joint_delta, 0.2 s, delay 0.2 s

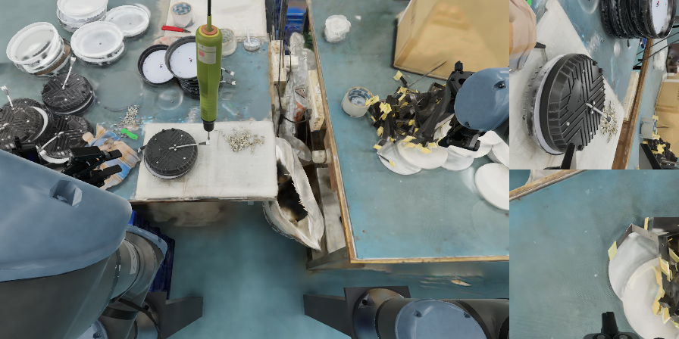R joints -92 -78 -119 -73 90 -72, 384 -448 200, 0 0 -100, 94 -34 0, 0. L joints -20 -75 -142 -95 40 51, 373 337 146, 57 -68 -47, 30 -36 88, 52. Camera 86 14 718, 41 -2 -91, -2 -100 1

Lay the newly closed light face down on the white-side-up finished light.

R500500500500500500501 L500503503496500500501
